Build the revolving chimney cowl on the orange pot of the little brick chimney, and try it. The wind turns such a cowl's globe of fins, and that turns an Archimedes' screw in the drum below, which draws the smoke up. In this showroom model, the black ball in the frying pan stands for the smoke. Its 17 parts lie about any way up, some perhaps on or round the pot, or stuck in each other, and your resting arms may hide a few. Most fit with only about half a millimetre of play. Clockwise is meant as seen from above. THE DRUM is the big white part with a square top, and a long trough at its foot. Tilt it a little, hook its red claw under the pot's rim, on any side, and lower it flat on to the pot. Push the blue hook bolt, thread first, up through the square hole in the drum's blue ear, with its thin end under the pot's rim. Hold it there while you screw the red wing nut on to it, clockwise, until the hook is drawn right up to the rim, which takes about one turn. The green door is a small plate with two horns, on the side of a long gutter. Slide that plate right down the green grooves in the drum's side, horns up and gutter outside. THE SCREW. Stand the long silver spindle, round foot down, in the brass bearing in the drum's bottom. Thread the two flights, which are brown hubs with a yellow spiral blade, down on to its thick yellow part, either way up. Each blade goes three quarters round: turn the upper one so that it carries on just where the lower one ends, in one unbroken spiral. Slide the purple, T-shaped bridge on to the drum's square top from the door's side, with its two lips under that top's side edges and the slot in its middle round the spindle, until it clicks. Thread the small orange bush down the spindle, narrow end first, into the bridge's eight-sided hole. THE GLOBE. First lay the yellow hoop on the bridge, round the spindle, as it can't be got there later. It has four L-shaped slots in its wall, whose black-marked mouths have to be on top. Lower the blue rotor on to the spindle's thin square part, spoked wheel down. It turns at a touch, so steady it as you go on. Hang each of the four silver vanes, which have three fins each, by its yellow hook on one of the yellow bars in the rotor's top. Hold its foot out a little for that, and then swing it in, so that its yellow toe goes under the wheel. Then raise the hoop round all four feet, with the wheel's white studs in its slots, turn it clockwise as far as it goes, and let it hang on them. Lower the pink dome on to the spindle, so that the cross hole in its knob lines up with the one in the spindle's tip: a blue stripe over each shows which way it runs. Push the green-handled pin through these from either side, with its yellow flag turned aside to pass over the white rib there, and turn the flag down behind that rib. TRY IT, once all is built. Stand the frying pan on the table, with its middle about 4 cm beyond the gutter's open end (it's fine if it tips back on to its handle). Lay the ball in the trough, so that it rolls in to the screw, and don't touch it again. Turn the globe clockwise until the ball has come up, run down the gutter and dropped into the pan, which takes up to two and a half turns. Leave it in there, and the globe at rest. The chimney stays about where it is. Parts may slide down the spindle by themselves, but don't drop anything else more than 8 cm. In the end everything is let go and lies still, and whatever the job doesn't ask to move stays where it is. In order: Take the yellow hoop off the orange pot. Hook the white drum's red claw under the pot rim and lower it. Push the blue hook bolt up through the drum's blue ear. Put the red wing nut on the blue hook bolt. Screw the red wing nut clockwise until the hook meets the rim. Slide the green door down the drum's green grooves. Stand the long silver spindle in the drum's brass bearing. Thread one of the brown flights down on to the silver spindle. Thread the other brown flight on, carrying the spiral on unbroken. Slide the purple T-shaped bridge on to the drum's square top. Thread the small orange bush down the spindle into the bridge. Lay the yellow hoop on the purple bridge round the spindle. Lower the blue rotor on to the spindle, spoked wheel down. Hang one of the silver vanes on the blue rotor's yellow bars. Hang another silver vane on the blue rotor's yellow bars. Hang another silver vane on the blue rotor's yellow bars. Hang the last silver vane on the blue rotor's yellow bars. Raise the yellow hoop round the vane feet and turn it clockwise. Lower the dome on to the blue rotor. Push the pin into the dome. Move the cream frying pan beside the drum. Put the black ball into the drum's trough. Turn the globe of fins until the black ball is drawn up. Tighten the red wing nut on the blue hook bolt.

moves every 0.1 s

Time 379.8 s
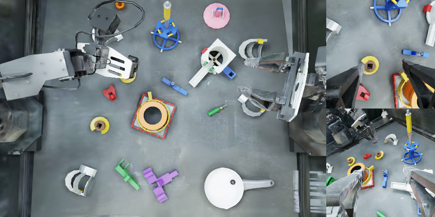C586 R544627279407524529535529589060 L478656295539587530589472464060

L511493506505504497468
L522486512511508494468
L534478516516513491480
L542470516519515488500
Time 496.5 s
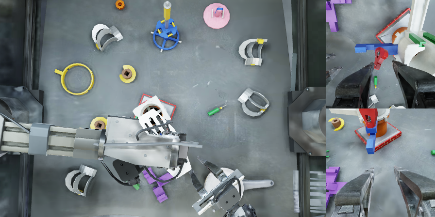C586 R522665226442543569579510561030 L503650244496600501445497584027

R522499490475481499500 L504490497501447496500
R508490480477478501500 L503491497500448497500
R496482471479476503500 L504493496500448497500
R487471463482473506500 L504494497500447497500
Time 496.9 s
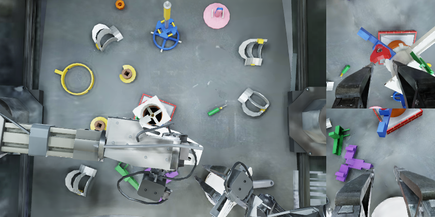C586 R525662218427559534559531575030 L503649245497600501402497521027

R483464460484472508500 L505494496500447497500
R485456457487470509500 L504495497500447497500
R489452455489468510500 L504495498500447497500
R497450457492467510500 L504494499500446497500
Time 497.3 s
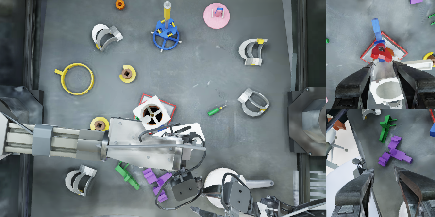C586 R520648202416553495526548584030 L503649245497600501411498454027

R503449460494467509500 L505494498500447497500
R513450464497467509500 L505493499500446497500
R520451467499467509500 L505493499501446497500
R529456474503467509500 L505494500500446497500
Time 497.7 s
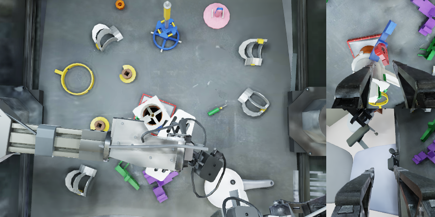C586 R524631189420544460487553584030 L503649244497600501462500408027

R535461479507467509500 L505493501501447497500
R540468488510468508500 L506494502500466497500
R544475495513469507500 L505494503500486497500
R547484507518471506500 L505494502500496497500
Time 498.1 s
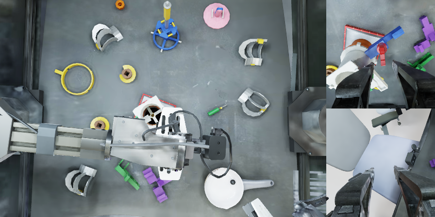C586 R538619184436543436451540577030 L503649243496600501497501400027

R547491515521473506500 L505494502500498497500
R547500526524476505500 L505494502
R545506534526479504500 L505493502
R542511545528483502500 L505493502
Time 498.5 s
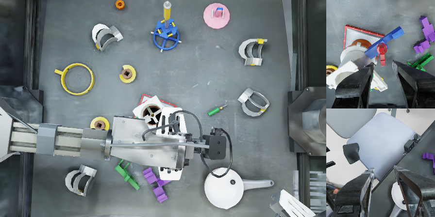C586 R554618193452558434427515567030 L503649243497600501498501400027

R539515552530486501500 L504494502
R534517558530491500500 L504494502
R530517560529495499500 L504493502
R526515558527498498500 L504494502
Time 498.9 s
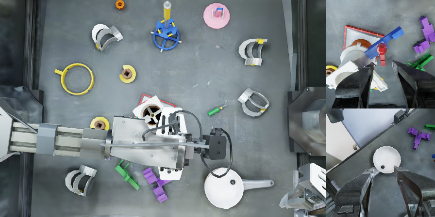C586 R566621212457577453420491559030 L503649243497600501498501400027

R523512555524500497500 L504493502
R519510548520502497500 L504494502
R516509543517503497500 L504494502
R514508535514503496500 L504493502
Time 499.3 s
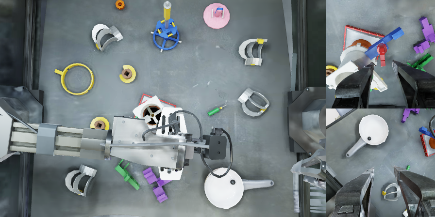C586 R572623228457586473421478557030 L503649243497600501498501400027

R513507531512503496500 L503494501
R508505519508502497500 L503494502
R504504509504502498500 L503495502
R502505502 L503494502
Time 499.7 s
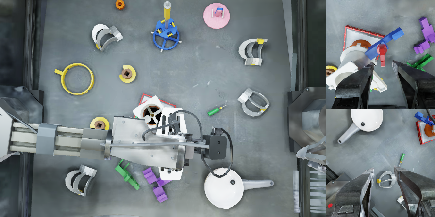C586 R574623235457588482422474557030 L503649243497600501498501400027

R501504500 L502495502
R502505499 L503494502
R502505499 L503494502
R502504499 L502494502
R502505499 L502495502
R502505499 L503494502
R501505499 L503494502
R502505499 L502495502
R501505499 L503494502
R501505499 L503494502
R502505499 L503494502
R501505499 L502494502
R501504499 L502495502
R501504499 L503494502
R502505499 L503494502
R501505499 L502495502
R501505499 L502494502
R501504499 L502495502
R502505499 L502494502
R501505499 L502495502
R501505499 L502494502
R502505499 L502495501
R502505499 L503493502499498497500
R501504499 L504491503499497495500
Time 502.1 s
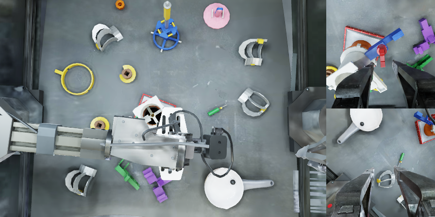C586 R574623235457588482422474557030 L504649243498600500499500400027

R501504499 L503497504499497496500
R501504499 L502501503500498497500
R501505499 L501502502
R501504499 L501502501
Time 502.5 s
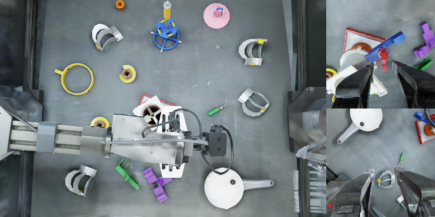C586 R574623235457588482422474557030 L504651244500600500501500400027

R501505499 L501503501
R501504499 L500504502
R501504499 L500504501
R501503499 L500506501
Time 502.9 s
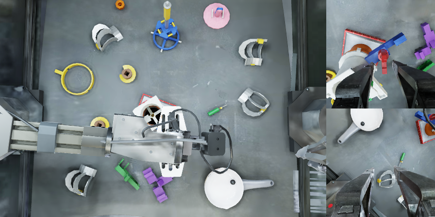C586 R575624235457589482422475558030 L504653244501600500501500400027

R501503499 L500505501
R501503500 L500504501
R500503500
R500503500 L500500501500500500473
